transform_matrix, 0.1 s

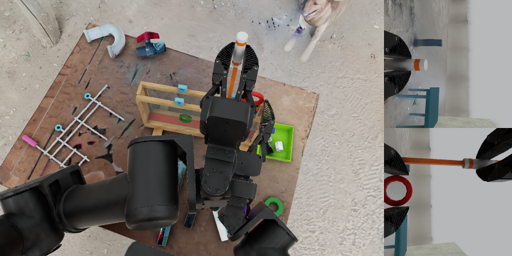R 499 6 232, 94 17 31, 18 -98 0, 49. L 497 57 383, 99 17 0, 17 -99 0, 18. Camera 151 5 845, 37 15 -92, 37 -93 0
right matrix: -0.303 0.178 0.936 0.499 -0.058 -0.984 0.168 0.006 0.951 -0.003 0.308 0.232; gripper: 0.049
left matrix: 0.003 0.170 0.986 0.497 0.005 -0.986 0.170 0.057 1.000 0.005 -0.004 0.383; gripper: 0.018

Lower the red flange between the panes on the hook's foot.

right matrix: -0.298 0.179 0.937 0.497 -0.053 -0.984 0.171 0.007 0.953 0.002 0.303 0.225; gripper: 0.007
left matrix: 0.004 0.170 0.985 0.497 0.005 -0.985 0.170 0.057 1.000 0.004 -0.005 0.382; gripper: 0.000
